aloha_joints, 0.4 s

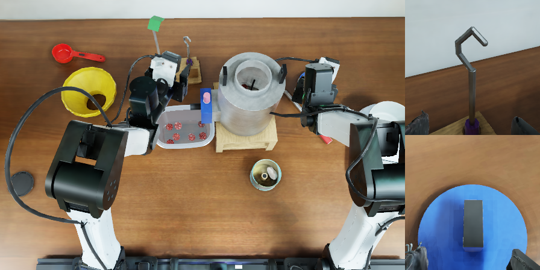R joints 4 116 59 12 18 17, 491 -267 50, 69 -26 -67, -34 -94 1, 41. L joints -13 116 50 56 10 4, 508 106 138, 91 -37 -19, -38 -93 1, 55. Camera 30 33 898, 35 1 -94, 1 -100 -1
[-0.230, 2.030, 0.871, 0.974, 0.173, 0.063, 0.57, 0.069, 2.022, 1.031, 0.202, 0.314, 0.292, 0.43]

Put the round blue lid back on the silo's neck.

[-0.232, 2.015, 0.875, 0.961, 0.171, 0.065, 0.58, 0.053, 2.079, 1.076, 0.236, 0.302, 0.281, 0.44]
